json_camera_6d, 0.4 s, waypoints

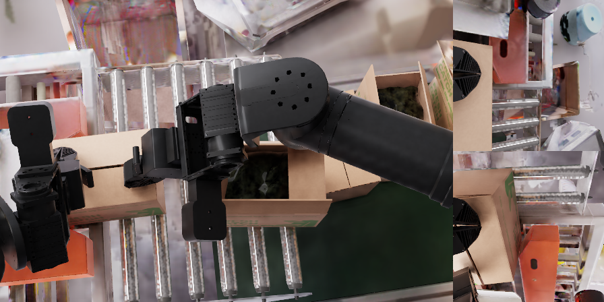R -136 38 927, -57 28 78, -82 -6 -57, 0. L -241 10 933, -13 -31 94, 99 -10 10, 0. Camera 1209, 0 -27 -96
{"right": {"position": [-0.136, 0.038, 0.927], "rotation": [0.115, 0.957, -0.265, -0.817, -0.060, -0.574], "gripper": 0.000}, "left": {"position": [-0.241, 0.010, 0.933], "rotation": [-0.063, -0.946, -0.317, 0.990, -0.099, 0.099], "gripper": 0.000}}

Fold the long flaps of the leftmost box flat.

{"right": {"position": [-0.139, 0.038, 0.923], "rotation": [0.115, 0.957, -0.265, -0.819, -0.060, -0.571], "gripper": 0.020}, "left": {"position": [-0.251, 0.014, 0.921], "rotation": [-0.063, -0.948, -0.312, 0.990, -0.097, 0.097], "gripper": 0.019}}
